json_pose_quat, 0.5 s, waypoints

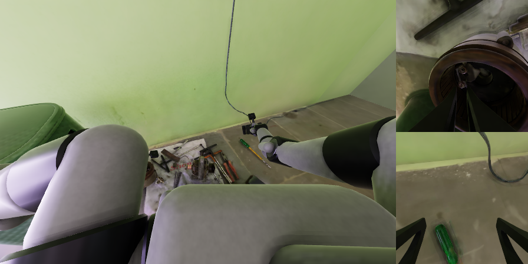R 688 -339 154, 73 -13 -67, 3 -98 22, 89. L 393 405 111, 7 8 -99, -89 -44 -10, 12. Base. Camera 61 61 750, 70 0 -71, 0 -100 0
{"right": {"position": [0.688, -0.339, 0.154], "rotation": [0.094, 0.913, 0.057, 0.393], "gripper": 0.089}, "left": {"position": [0.393, 0.405, 0.111], "rotation": [0.055, -0.849, 0.525, -0.009], "gripper": 0.012}, "base": [0.000, 0.000, 0.000]}

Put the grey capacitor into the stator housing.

{"right": {"position": [0.689, -0.339, 0.154], "rotation": [0.094, 0.913, 0.056, 0.393]}, "left": {"position": [0.408, 0.362, 0.154], "rotation": [0.008, -0.818, 0.574, -0.039], "gripper": 0.039}, "base": [0.000, 0.000, -0.001]}
